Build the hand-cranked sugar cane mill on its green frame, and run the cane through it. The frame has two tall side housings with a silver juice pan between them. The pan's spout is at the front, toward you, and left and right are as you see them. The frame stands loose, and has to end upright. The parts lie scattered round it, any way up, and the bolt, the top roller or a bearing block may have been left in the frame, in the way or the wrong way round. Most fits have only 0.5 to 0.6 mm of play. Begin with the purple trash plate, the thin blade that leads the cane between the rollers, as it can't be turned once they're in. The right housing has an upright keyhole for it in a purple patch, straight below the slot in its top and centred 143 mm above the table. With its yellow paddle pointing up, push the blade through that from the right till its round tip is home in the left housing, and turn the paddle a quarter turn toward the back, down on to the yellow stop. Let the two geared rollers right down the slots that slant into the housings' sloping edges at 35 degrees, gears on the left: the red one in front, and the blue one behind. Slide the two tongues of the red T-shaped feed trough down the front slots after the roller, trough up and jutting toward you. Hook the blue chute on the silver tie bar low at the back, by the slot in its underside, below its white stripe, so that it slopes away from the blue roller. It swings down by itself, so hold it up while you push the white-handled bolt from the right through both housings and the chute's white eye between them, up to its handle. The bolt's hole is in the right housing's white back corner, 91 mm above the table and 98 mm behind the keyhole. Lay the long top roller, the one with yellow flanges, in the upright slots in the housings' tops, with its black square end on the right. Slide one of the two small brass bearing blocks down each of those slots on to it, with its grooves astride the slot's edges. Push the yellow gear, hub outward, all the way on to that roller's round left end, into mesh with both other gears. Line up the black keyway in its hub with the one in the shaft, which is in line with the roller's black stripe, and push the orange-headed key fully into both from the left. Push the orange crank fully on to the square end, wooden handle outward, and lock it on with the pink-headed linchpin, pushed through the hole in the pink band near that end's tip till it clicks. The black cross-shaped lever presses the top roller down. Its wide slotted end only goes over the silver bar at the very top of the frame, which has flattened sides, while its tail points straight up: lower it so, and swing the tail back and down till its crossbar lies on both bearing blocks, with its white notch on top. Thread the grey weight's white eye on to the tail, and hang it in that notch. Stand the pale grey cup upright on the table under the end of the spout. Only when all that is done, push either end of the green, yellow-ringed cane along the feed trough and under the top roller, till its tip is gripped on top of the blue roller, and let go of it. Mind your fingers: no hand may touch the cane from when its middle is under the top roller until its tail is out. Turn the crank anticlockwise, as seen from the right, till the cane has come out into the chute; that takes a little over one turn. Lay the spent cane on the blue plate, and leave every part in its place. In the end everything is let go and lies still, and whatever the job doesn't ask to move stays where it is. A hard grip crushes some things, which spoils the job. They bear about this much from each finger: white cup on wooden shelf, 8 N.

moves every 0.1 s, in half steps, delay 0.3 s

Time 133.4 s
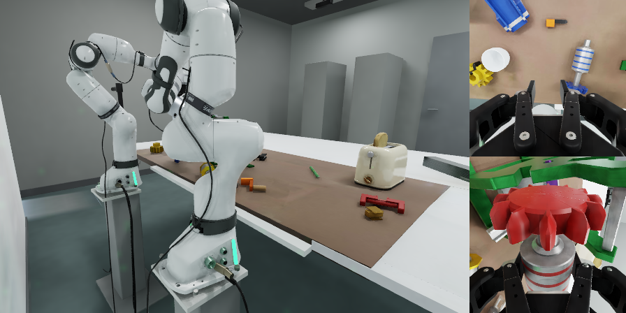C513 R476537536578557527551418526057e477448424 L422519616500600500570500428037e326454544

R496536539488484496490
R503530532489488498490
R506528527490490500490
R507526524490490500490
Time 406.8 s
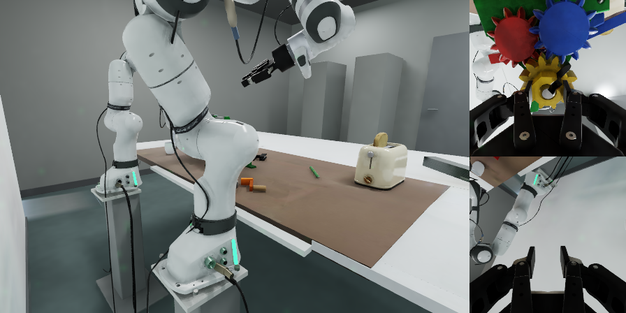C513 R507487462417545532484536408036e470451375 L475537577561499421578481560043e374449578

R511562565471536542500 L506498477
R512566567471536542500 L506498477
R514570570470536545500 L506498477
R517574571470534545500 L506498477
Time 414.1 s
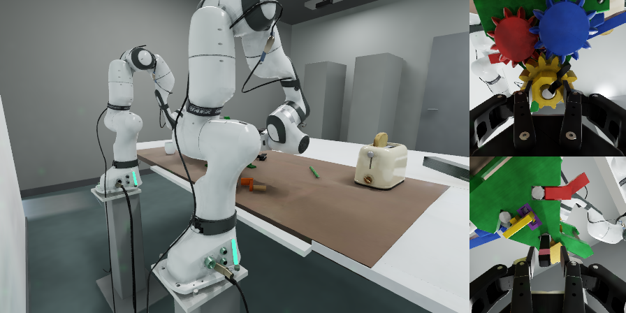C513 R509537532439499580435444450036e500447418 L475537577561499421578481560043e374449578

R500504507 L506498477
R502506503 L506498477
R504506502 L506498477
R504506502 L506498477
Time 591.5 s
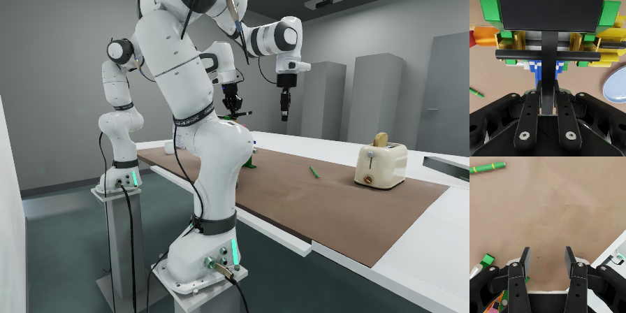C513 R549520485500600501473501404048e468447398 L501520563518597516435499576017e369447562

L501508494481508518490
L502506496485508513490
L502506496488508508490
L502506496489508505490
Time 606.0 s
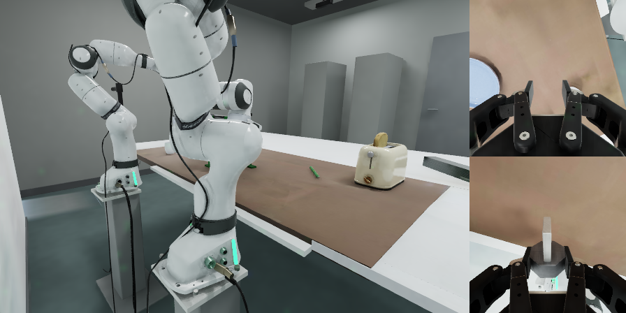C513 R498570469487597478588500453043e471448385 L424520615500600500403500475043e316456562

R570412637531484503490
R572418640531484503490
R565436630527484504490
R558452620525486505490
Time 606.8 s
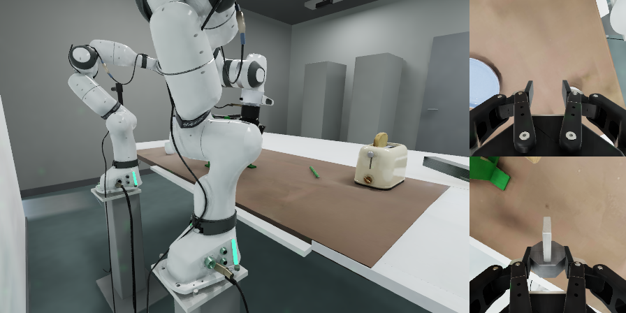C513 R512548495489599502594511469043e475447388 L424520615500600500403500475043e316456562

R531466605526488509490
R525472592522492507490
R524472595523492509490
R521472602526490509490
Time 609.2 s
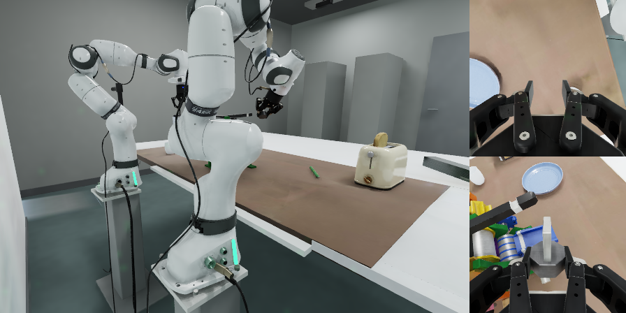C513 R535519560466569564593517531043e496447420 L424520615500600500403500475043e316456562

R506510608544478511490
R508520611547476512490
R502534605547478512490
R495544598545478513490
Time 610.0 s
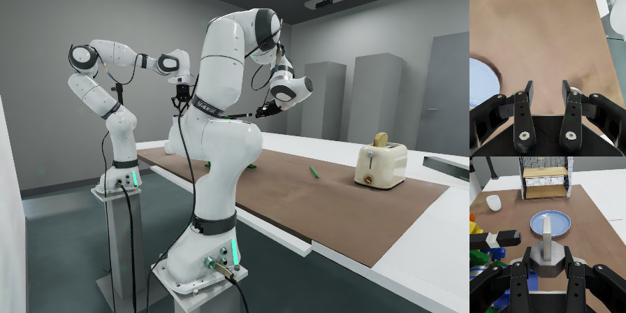C513 R534520581448541575583502556043e505455437 L424520615500600500403500475043e316456562

R483510521513500513490
R485508513508502512490
R486508507505504511490
R485510503503504512490
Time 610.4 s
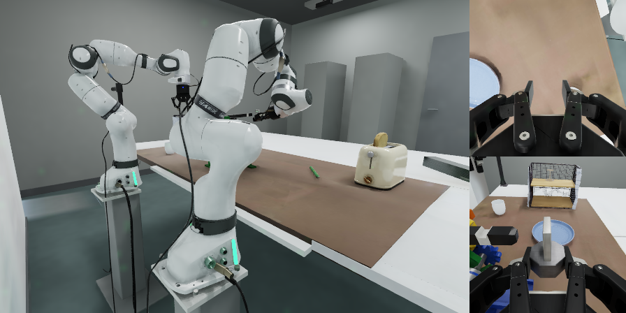C513 R530525585441531575578495563043e509459443 L424520615500600500403500475043e316456562

R484510499503506512490
R484508494502506511490
R482506491502506511490
R485504493502506511490
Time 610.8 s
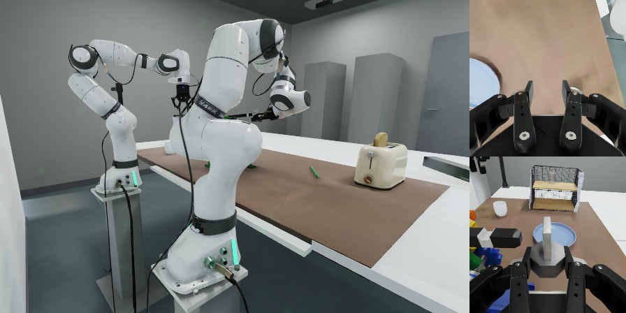C513 R528525586440529575577494564043e509459443 L424520615500600500403500475043e316456562

R491504497501506512490
R496506501501506512490
R498506504501506512490
R498506504501506512490
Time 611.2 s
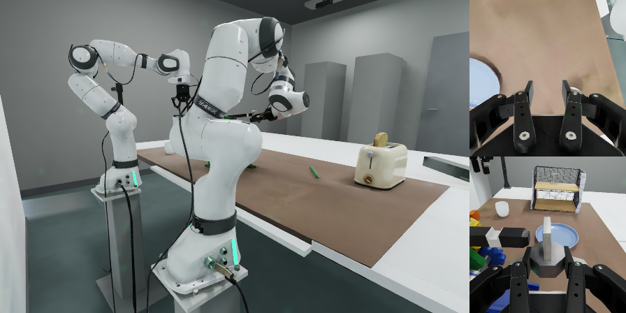C513 R526525584440529575577494564043e508458442 L424520615500600500403500475043e316456562

R498506504501506512490
R499506503501506509490
R502506503501504504490
R502504503
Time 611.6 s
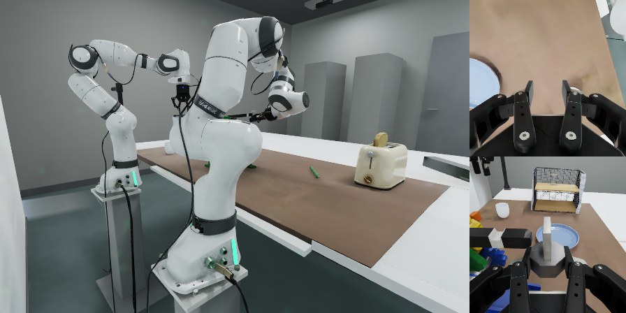C513 R526525584440528575577495563043e508458441 L424520615500600500403500475043e316456562

R503502505
R502502506
R502502506
R501502504
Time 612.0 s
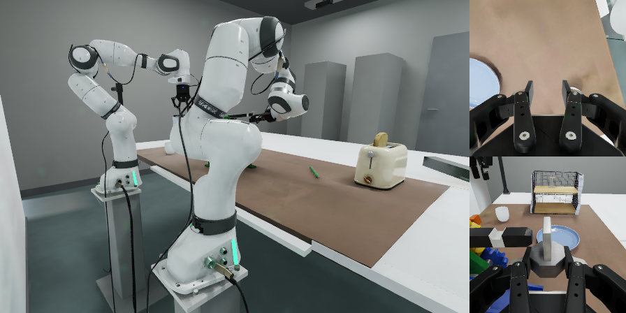C513 R526526584440525576578497562043e509458441 L424520615500600500403500475043e316456562

hold
hold
hold
hold
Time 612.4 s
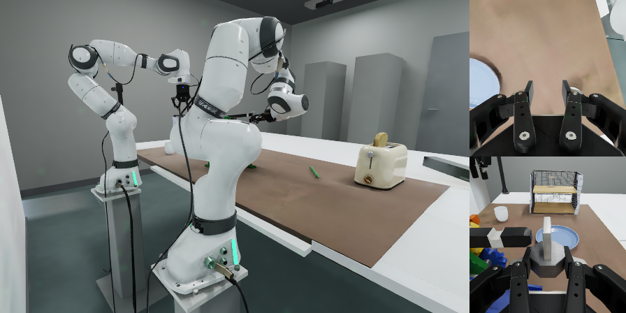C513 R526526584441526576579497562043e509458441 L424520615500600500403500475043e316456562

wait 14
R498498497
R497496495
R493494493501500502490
R490492490
R490494490
R492494488
R492494488
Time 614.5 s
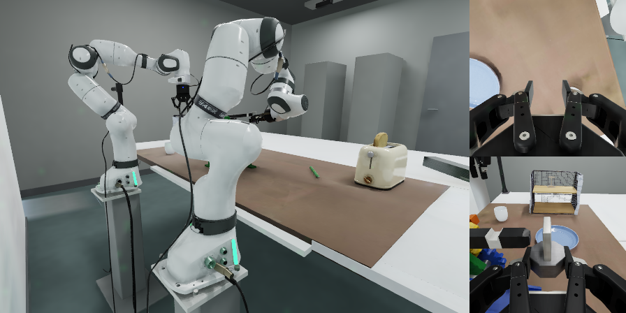C513 R525526585441526577579497562043e509458442 L424520615500600500403500475043e316456562

R494494487
R495494489
R495494489
R494496487
R494496487
R494496487
R496496491
R495496493
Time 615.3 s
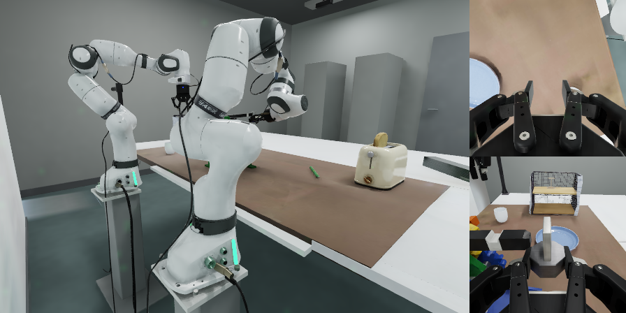C513 R525526585441525577579497562043e508458441 L424520615500600500403500475043e316456562

R498498497
hold
hold
hold
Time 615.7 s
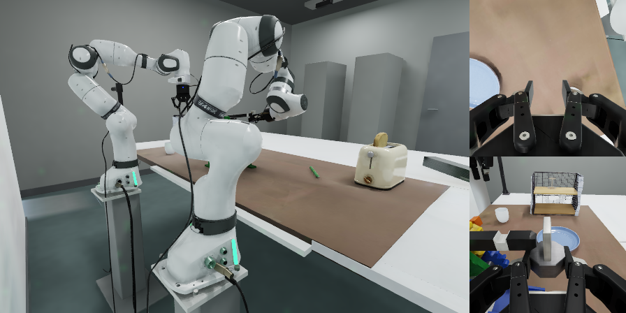C513 R524525584441525577579497562043e508457440 L424520615500600500403500475043e316456562

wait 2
R497502499
R492502496
R489502495
R484502491
R482500488
R481498486
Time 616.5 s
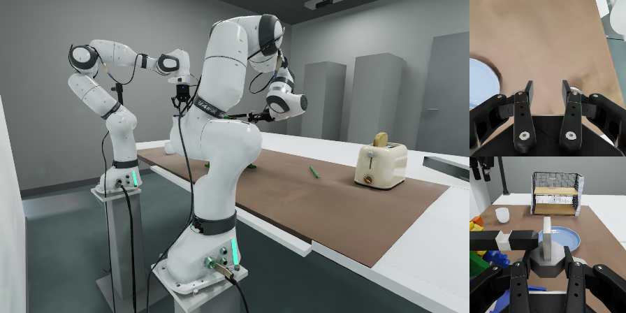C513 R524525583441525577579497562043e508457440 L424520615500600500403500475043e316456562

R480496485
R480496485
R481498486
R481498486
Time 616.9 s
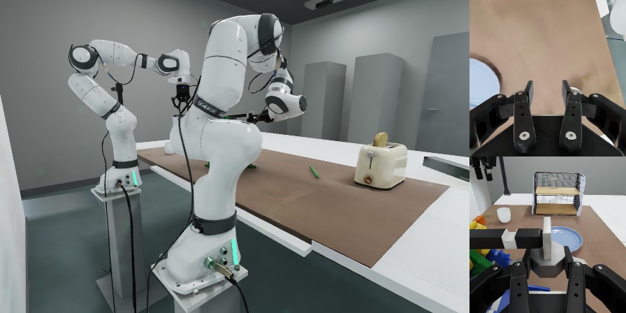C513 R523526582441525577578497562043e507456440 L424520615500600500403500475043e316456562

R481500486
R484500487
R484500487
R483500485
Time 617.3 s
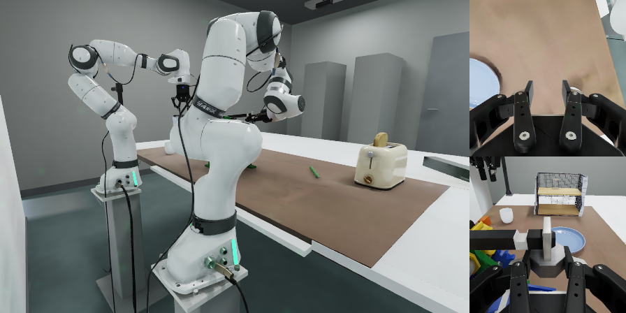C513 R520525580440524576578497562043e506455438 L424520615500600500403500475043e316456562

R484500487
R482500488
R482500488
R485500489
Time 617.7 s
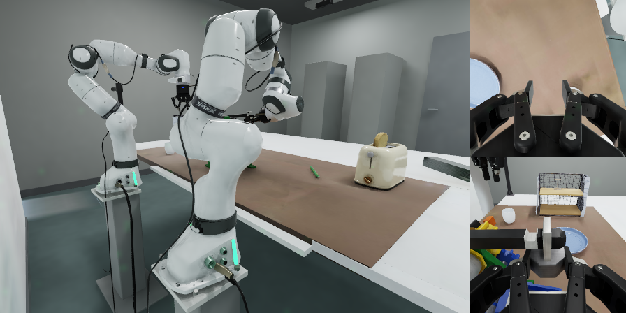C513 R518526579440524576578497562043e505454436 L424520615500600500403500475043e316456562

R489500491
R494498495
R496498498
hold
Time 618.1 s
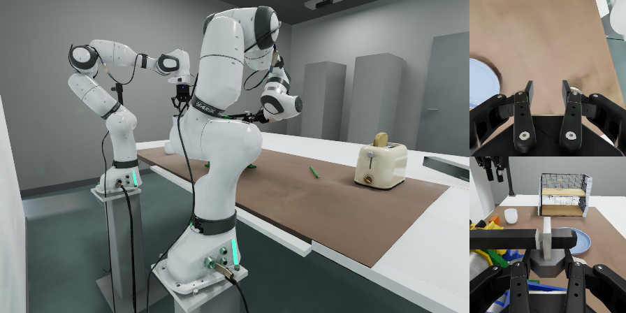C513 R516526577440524576578497563043e504453435 L424520615500600500403500475043e316456562

hold
hold
hold
hold
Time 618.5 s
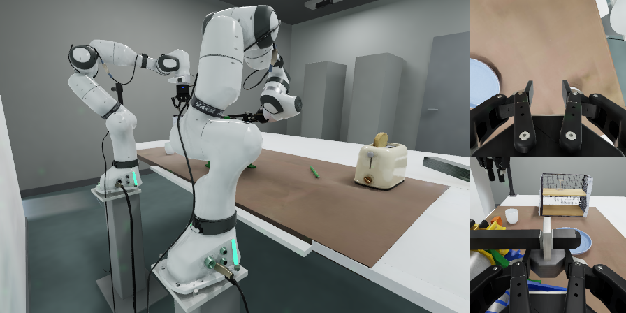C513 R515526576440524576578497563043e503453434 L424520615500600500403500475043e316456562

hold
hold
hold
hold
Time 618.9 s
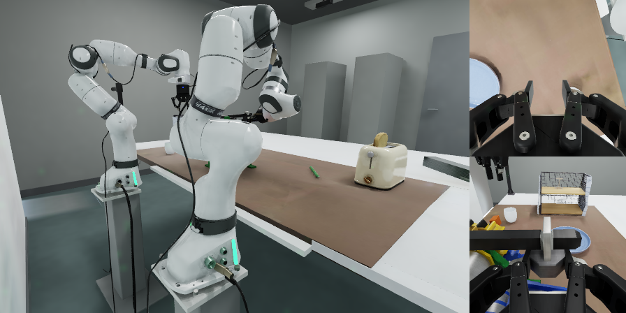C513 R515526576441525577579497562043e503453434 L424520615500600500403500475043e316456562

hold
R501508502498502504490
R500512500496504505490
R500518500495506506490
R499520498494508509490
R498516501495506506490
R498510501496502505490
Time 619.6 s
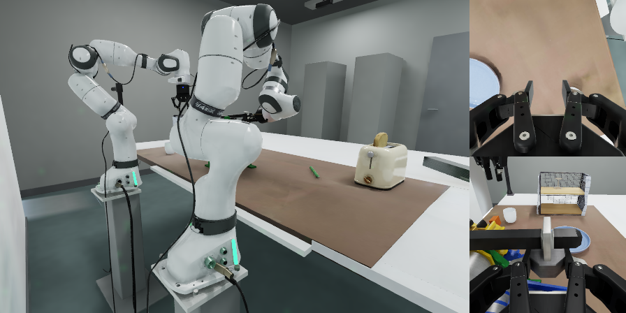C513 R515526576441525577579497561043e503452434 L424520615500600500403500475043e316456562

R500506500
R500506500
R500506500
R500506500
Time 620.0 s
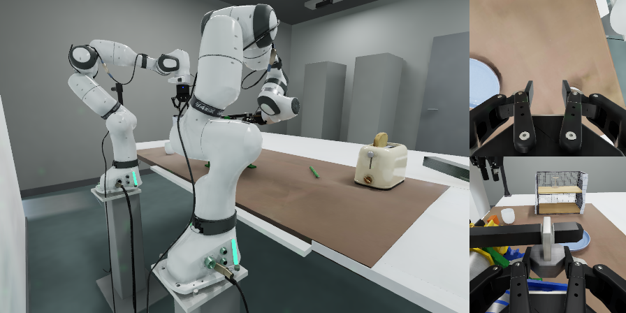C513 R515528576443524578581500559043e503452434 L424520615500600500403500475043e316456562

R500506500
R500506500
R500506500
R500506500
R500506500
R500506500
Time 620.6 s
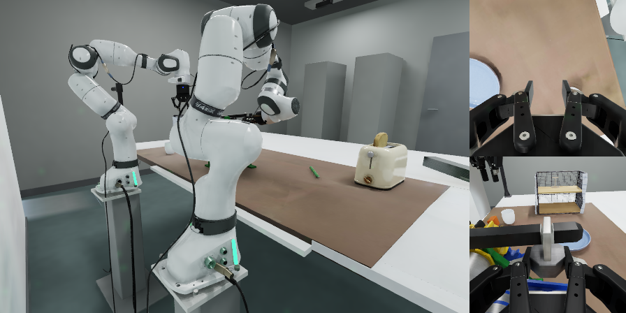C513 R515528576443524578581502559043e503452434 L424520615500600500403500475043e316456562

R500506500
R500506500
R500506500
R500506500
R500506500
R500506500
R500506500
R500506500
R500506500
R500502500
R501500502500500500490
R501500502500500500526
R501500502500500500526
R501500502500500500526
R501498502501500502521
R501494502501500502507
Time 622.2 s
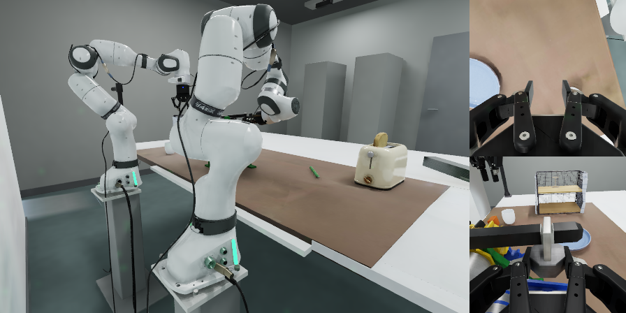C513 R515528576443524578581502559043e503452434 L424520615500600500403500475043e316456562

R501490502
R501488502
R501488502
R501490502
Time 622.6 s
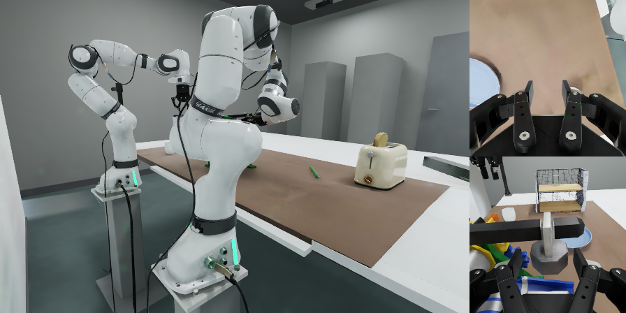C513 R515529576443525578581502559069e503453434 L424520615500600500403500475043e316456562

R501492502
R502494499
R502496499
R515492480 L481510501510488508540
R529486461 L463520503517478515540
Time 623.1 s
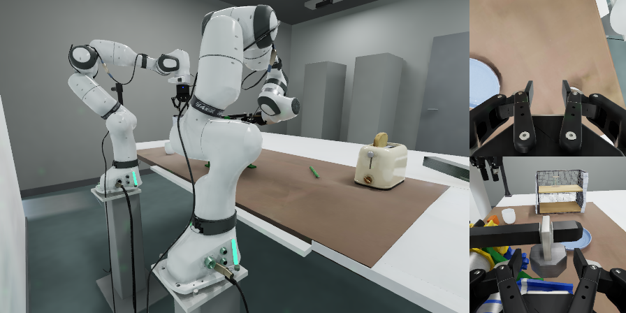C513 R515528576442524578581502559069e503453434 L424520615500600500403500475043e316456562

R546474444497504499500 L453532506525470519540
R556464430492504496500 L447542512529468521530
R549462427489504495500 L454540515528470520517
R545448435484506494500 L458542517527472518500
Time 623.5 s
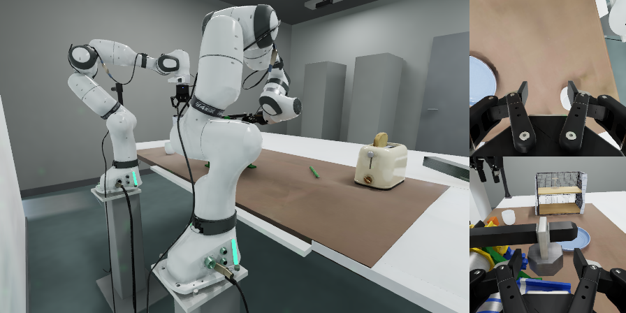C513 R517527575442523578581502559069e503452433 L422521615498600502404498471064e317456560

R543440446478510493500 L461542522526472516500
R546434454473512492500 L464544525526472516500
R550434453468516488500 L466550528527470518500
R555434453465518488500 L469556533530470518500
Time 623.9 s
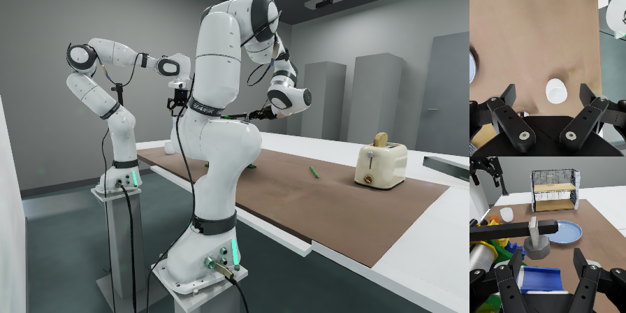C513 R527521568445528578582504557069e502450427 L417526616487598512410493458087e318456555

R549446459470516489500 L477554533529474517500
R548452450469518487500 L480560538530472518500
R549460440467518487500 L481566542532470519500
R540470448470516489500 L484556537527476515500
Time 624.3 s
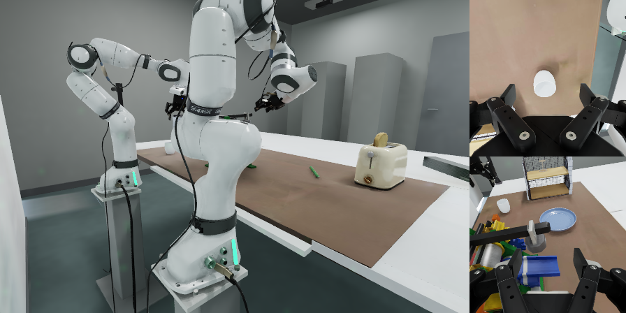C513 R534511561451543576586510550069e498447420 L411532618476595519417490445087e321455553

R537468441469518487500 L487566541529474517500
R535470430467518487500 L486572546531472517500
R527478440472514490500 L489558541527478515500
R520478430472514490500 L492568544529476517500
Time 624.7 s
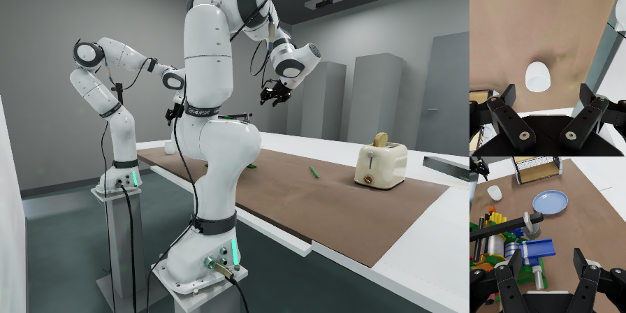C513 R541505554460558570590513541069e495446414 L408541622465590525426490433087e328451552

R519484422469514490500 L493572551530476518500
R515490429472512490500 L497564548527478515500
R508492424472514490500 L501572550527478515500
R505496419472514490500 L504576555527478515500
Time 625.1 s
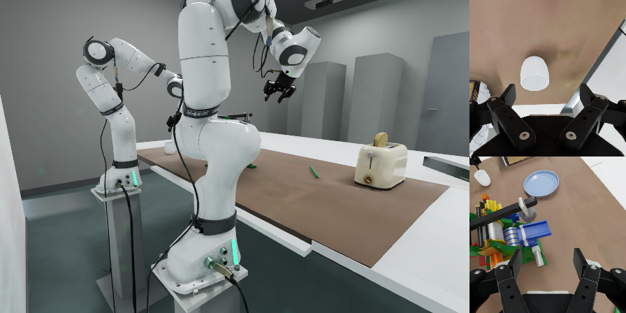C513 R545501545469571563594514531069e492445410 L406550626454584528437491423087e338448555

R503500420472514490500 L508572558527480515500
R499506411469514490500 L498572557523484513500
R495514401468514488500 L488572557518488509500
R492518404470512489500 L480566552516492506500
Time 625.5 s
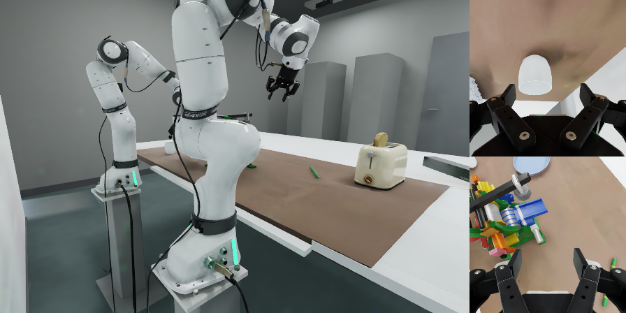C513 R548500534476581553597514522069e489445405 L404560631444577530447495415087e352446560

R488524401470512489500 L486544539514496503500
R483528398470512489500 L495522528512500499500
R484532395470514489500 L504504519511502498500
R479534395472514488500 L508496519511504498500
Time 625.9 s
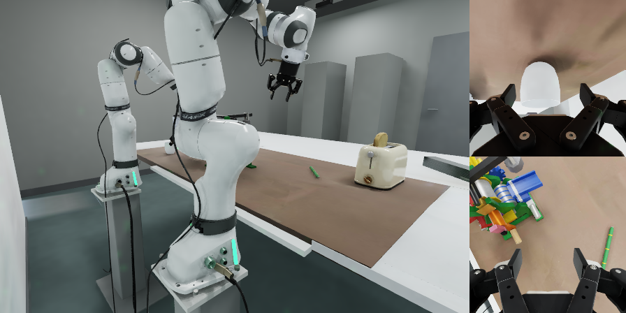C513 R549501521483590540598513512069e485445401 L401571637438572530453496412087e364446567

R476538395472512488500 L507494517511504498500
R474540394473512489500 L507496517511502498500
R478532418482508491500 L505498511509502499500
R477536421484506491500 L505498507506502498500
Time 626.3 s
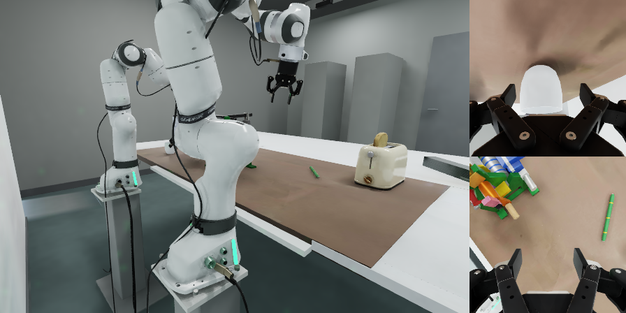C513 R548505508489596526599510503069e480445397 L400573638437572530454496411087e366447569

R475540418483506490500
R473544412480508489500
R473538426484506491500 L499502496
R475534432487504492500 L499502496
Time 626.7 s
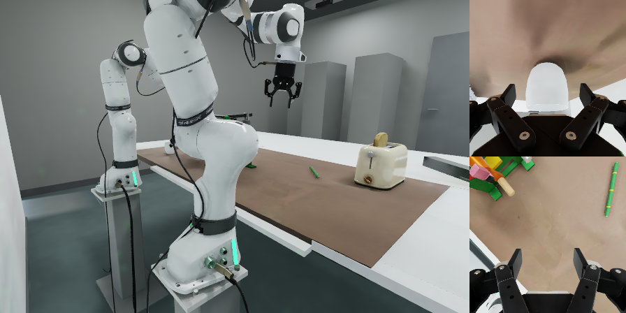C513 R546508497493598517600508498069e475446393 L400572640438571533453500412087e366447569

R478530440490502492500 L498502497
R481528445490502492500 L498500497
R483526451493502493500 L496500498
R485522457493502493500
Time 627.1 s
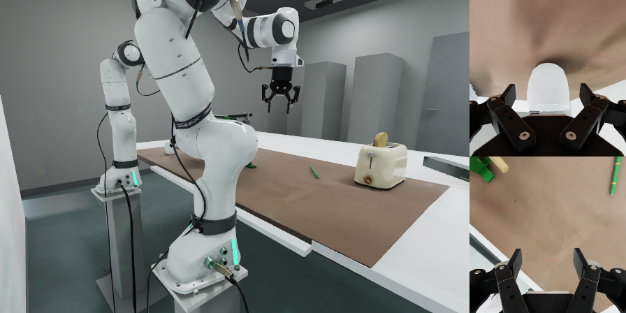C513 R543514486496600508600505493069e469448389 L401572640438571534453501412087e366447569

R487518463494500495500
R487516467495500493500
R490514471495500493500
R490514471495500493500
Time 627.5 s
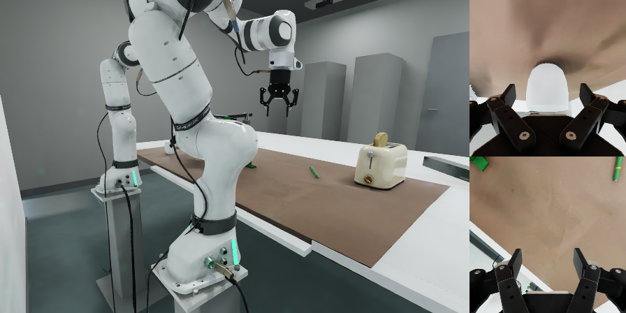C513 R541517481497600504599503491069e466449386 L401573640438571534453500412087e366447569

R490514471495500493500
R492512474497498495500
R494508480
R496506483
